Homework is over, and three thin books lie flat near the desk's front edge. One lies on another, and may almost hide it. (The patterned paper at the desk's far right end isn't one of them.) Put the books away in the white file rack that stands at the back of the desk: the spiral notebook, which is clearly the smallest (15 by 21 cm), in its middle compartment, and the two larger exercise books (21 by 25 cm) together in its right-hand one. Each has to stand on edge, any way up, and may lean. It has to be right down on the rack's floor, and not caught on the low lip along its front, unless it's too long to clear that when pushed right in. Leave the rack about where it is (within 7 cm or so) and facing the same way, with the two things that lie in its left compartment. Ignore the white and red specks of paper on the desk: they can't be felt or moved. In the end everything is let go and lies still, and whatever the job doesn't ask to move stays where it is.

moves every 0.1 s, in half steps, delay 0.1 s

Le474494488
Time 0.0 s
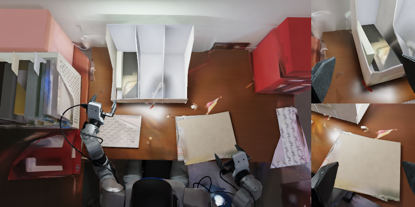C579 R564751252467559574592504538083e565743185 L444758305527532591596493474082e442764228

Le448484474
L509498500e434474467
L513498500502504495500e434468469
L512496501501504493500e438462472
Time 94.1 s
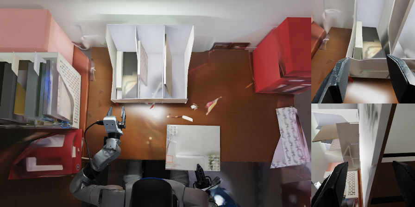C579 R544794237478507597500600493057e537753176 L456758295503525597599488500045e424753216

R500496504
R499496503
R499498503
hold
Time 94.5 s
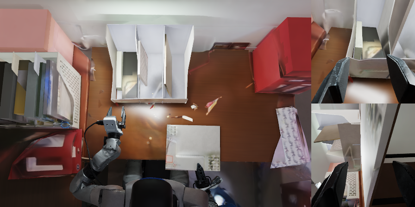C579 R544794237478506597500600493057e537753176 L456758295503525597599488500045e424753216

hold
hold
hold
R498500501500498500460
R500500500500498500460
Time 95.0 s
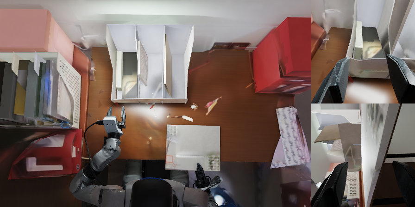C579 R544794238478506597500600494043e537753176 L456758295503525597599488500045e424753216

R500500500500500500460
R500500500500500500476
R500500500500500500492
R499508498495500498496
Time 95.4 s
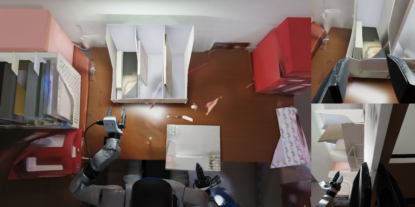C579 R544792238478503597499600497005e537753176 L456758295503525597599488500045e424753216

R499508498496500497496
R499508498496500497495
R500496500
R502482504
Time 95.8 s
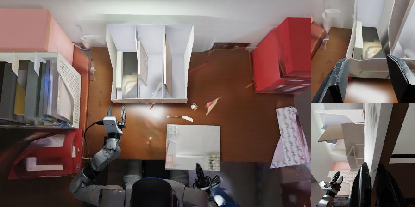C579 R544792238478503597499600496005e537753176 L456758295503525597599488500045e424753216

R503472505
R503466507
R502464510
R503460512508500494495
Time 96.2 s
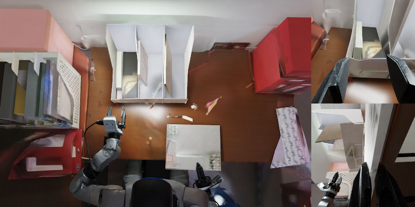C579 R544790239477509597500600491005e536751174 L456758295503525597599488500045e424753216

R507454514512500488495
R510450515516502483496
R510446517521502483495
R510450515521502488495
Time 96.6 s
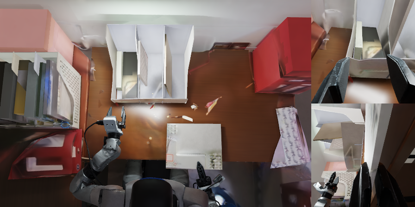C579 R545786240478510597510599492005e535749172 L456758295503525597599488500045e424753216

R505450515521500488495
R505448515521500483495
R508444516522500481495
R508444516522498481496
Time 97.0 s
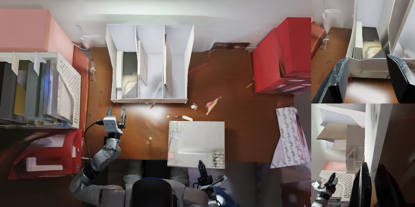C579 R546780242480507598520598497005e534749171 L456758295503525597599488500045e424753216

R505450515519498484496
R504450514519498484496
R504448514521498483496
R505444515522498481496
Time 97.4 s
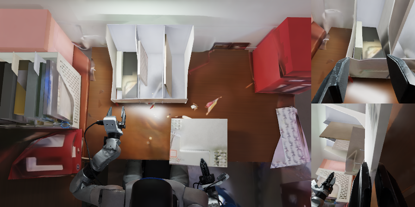C579 R547776244480505598528596501005e533748171 L456758295503525597599488500045e424753216

R503442516522498481496
R502448513519498484496
R502448513519498484496
R503448512520498482496
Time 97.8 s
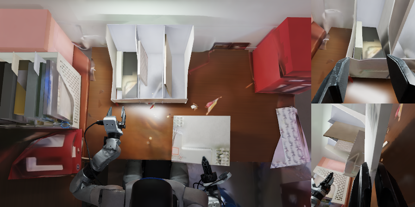C579 R548772246480502598537593505005e533748171 L456758295503525597599488500045e424753216

R504444514522498481496
R502444514522498481496
R502448513518496482496
R500448513520496482496
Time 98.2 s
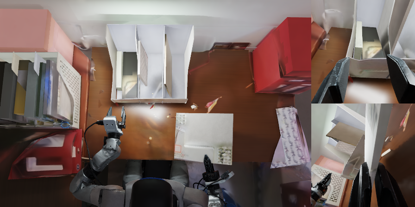C579 R550766248481500598547588509005e533748170 L456758295503525597599488500045e424753216

R498446514522496481496
R499442516523496478496
R497442517521496479496
R497450512518496482496
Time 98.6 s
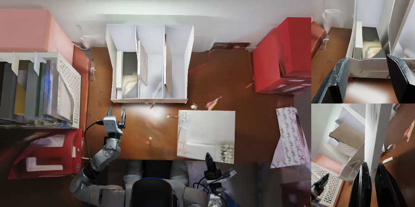C579 R551761251481497598557581514005e534748171 L456758295503525597599488500045e424753216

R493450514520494482496
R493450517521494479496
R491446518522494476496
R491446518522496476496
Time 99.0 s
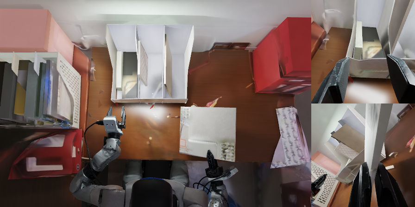C579 R551756253481494598565574518005e535749172 L456758295503525597599488500045e424753216

R490454511518494482496
R487456515516494483496
R484456518515496484496
R482452522516496482496
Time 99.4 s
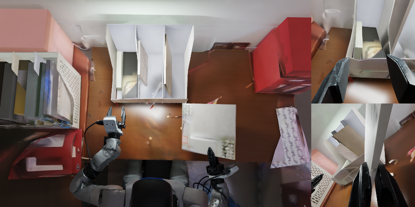C579 R551754256480493598571568519005e536750173 L456758295503525597599488500045e424753216

R482450522516494482496
R482452522515494480496
R482454518514494482496
R480458518513496485496
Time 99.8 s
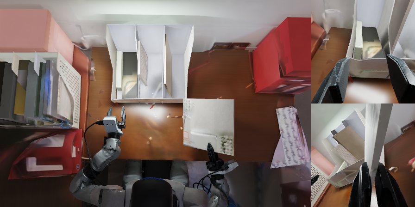C579 R550749260480493598578560520005e538752175 L456758295503525597599488500045e424753216

R476460520513494485496
R474460524512494483496
R469460524510494484496
R469460524510494484496
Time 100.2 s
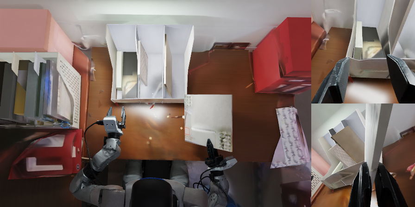C579 R548747264481494598582554519005e540753177 L456758295503525597599488500045e424753216

R467460524513494485496
R468464522513492485496
R470464521511492486496e528504518
R470464521511494486496e535502517
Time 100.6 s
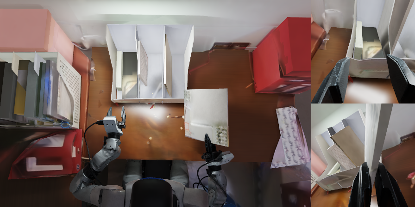C579 R546744269481496598587546519005e543755181 L456758295503525597599488500045e424753216

R468460522514494487496
R469456524515494486496
R469460524513494485496
R466464523511494486496
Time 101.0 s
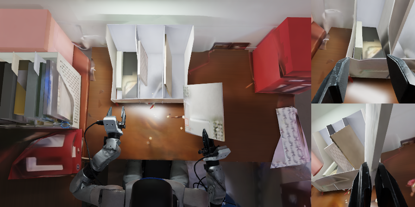C579 R543741273481496598590539519005e548756185 L456758295503525597599488500045e424753216

R468464522511494486496
R473468513511494490496e528498522
R475468512511494490496e531494523
R472464516511494490496
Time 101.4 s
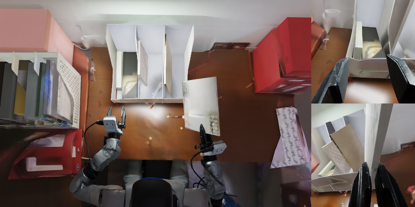C579 R540740278481499598593531518005e553757191 L456758295503525597599488500045e424753216

R471458523515494489496
R468460522512494488496
R467462520511494486496
R469464519512494488496
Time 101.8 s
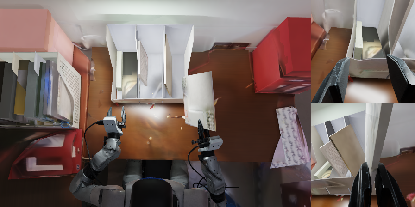C579 R538737282483499598596524517005e557757197 L456758295503525597599488500045e424753216

R468464517511492490496
R475468512510492493496
R477470511510494493496
R477470511510494493496e520488533
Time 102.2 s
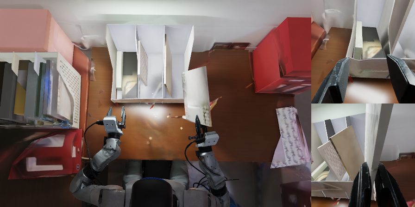C579 R535735285482499598597519518005e561756203 L456758295503525597599488500045e424753216

R477468513510494493496e523484535
R480470514508494494496
R482468513510494498496
R483470510509494496496
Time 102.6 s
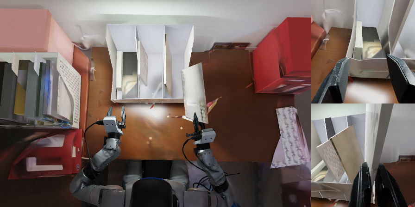C579 R533733288482499598598513518005e563754208 L456758295503525597599488500045e424753216

R483474510509494496496
R484472508509494496496
R484472508510494498496e514486520
R486472507510494498496e516484519
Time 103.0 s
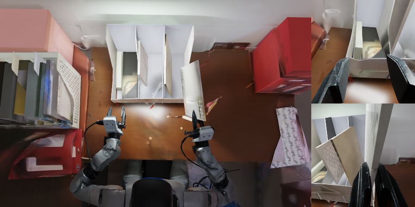C579 R532733289482501598598509518005e564753212 L456758295503525597599488500045e424753216

R484470508511494499496
R486466509513496498496
R486468509512496497496
R486470509510494498496
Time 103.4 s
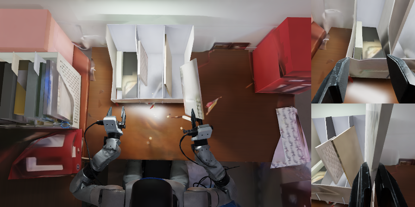C579 R531732291482500598598508518005e566752214 L456758295503525597599488500045e424753216

R486472509510494498496
R486470509510494498496e512484521
R488470508509496496496e512482521
R487468506510496498496
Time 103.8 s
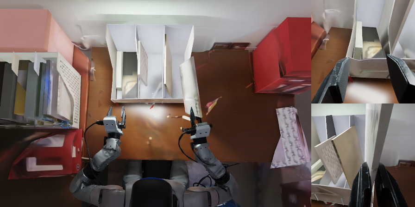C579 R530732292482501598598505518005e567750217 L456758295503525597599488500045e424753216

R488468503512494501496
R490472502512494501496
R492472502512494501496
R494470501512496501496
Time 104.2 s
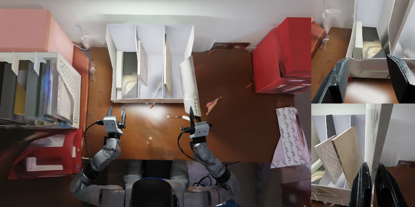C579 R529732292481502598598505519005e567749218 L456758295503525597599488500045e424753216

R495468503512496501496
R496474502512498501496
R498482501507498501496
R500490500
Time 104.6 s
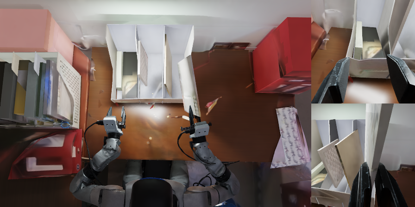C579 R529728293480497598598504520005e567749218 L456758295503525597599488500045e424753216

R500496500
hold
hold
hold
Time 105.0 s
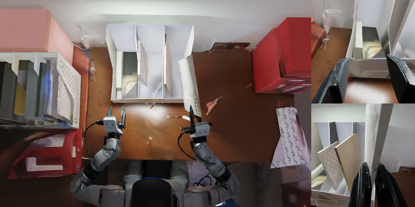C579 R529728293480496598598504521005e567749219 L456758295503525597599488500045e424753216

hold
hold
R496500511497504499496
R493500523496508500496
R490506531492510502496
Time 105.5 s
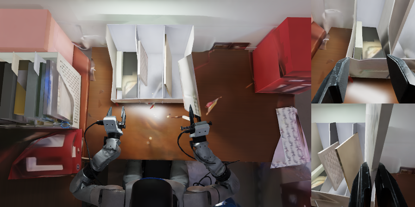C579 R528726294481495598598504519005e566749222 L456758295503525597599488500045e424753216

R490516531487510502496
R492516526489508501496
R491514528492508502496
R492512530492510502496
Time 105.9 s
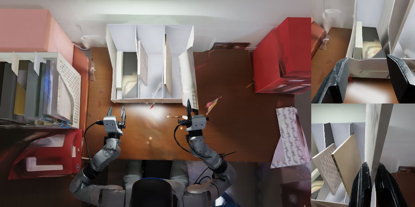C579 R526727300487500599599507513005e563749230 L456758295503525597599488500045e424753216

R491508533491510500496
R493508532491512500496
R490512531489510501496
R489512532489510501496
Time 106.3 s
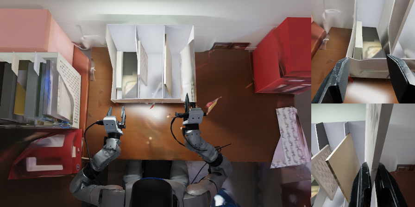C579 R525727306494504600599508506005e559748236 L456758295503525597599488500045e424753216

R491508524493506499496
R494510525493504499496
R496510529493504499496
R494506534494504501496
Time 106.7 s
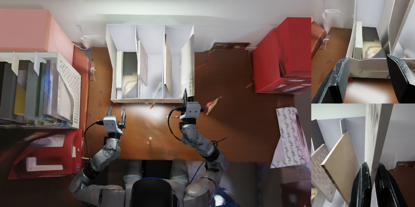C579 R524728310496508600600509503005e556747240 L456758295503525597599488500045e424753216

R496506533496506500496
R498506528497504499496
R499510525497502499496
R500514524497500499496
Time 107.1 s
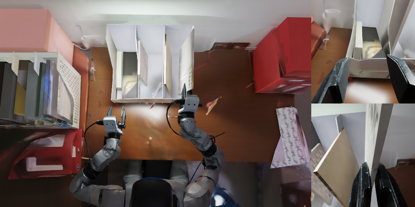C579 R524731315499512599599510500005e554747243 L456758295503525597599488500045e424753216

R499516527497500499496
R499516527498500501496
R498508519
R499510512500500500496
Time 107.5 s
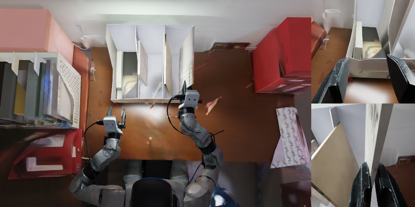C579 R525735319499515599599511499005e553747243 L456758295503525597599488500045e424753216

R499516507499498498496
R498524505497498499496
R500530504496498497496
R501526506497500499496
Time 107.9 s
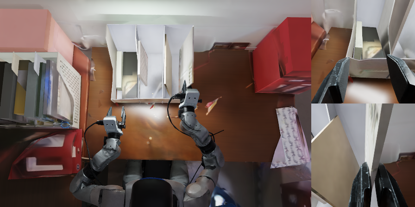C579 R525740320498518598599511500005e553748242 L456758295503525597599488500045e424753216

R499526507497500499496
R498522505
R497524504499498498496
R495524504499498498496
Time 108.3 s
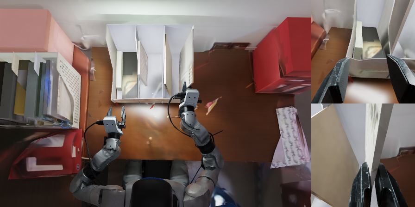C579 R526746320498522598599511499005e553749241 L456758295503525597599488500045e424753216

R496524506497498499496
R496522506
R495520504499498498496
R495518504
